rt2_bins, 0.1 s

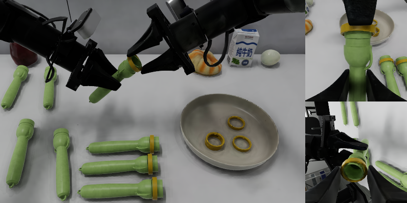R 401 9 172, -2 84 -54, -4 -54 -84, 37. L 402 62 121, -4 -81 -58, -100 4 2, 20. Camera 10 -10 429, 73 -1 -68, 0 -100 1

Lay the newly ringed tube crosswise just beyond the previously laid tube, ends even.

0 128 130 127 117 128 128 193 128 128 128 128 128 128 240
